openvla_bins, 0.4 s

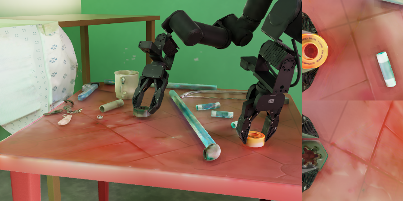R -30 29 1203, -30 91 -27, -85 -13 50, 52. L 275 102 971, -7 84 54, 97 -7 24, 57. Camera 373, 0 -96 -26

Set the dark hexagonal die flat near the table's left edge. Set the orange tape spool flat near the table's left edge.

119 122 91 122 141 129 87 128 114 117 127 137 127 98
